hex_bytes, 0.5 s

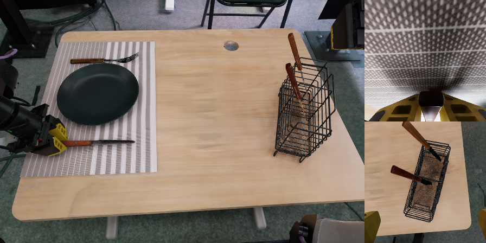R 298 250 313, -1 89 47, 100 1 0, 94. L -267 542 289, 45 89 3, -6 0 100, 15. Camera 558, 3 83 55, 100 -3 0

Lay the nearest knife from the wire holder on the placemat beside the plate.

80080080080080080000080180E8007FB7E57FB933
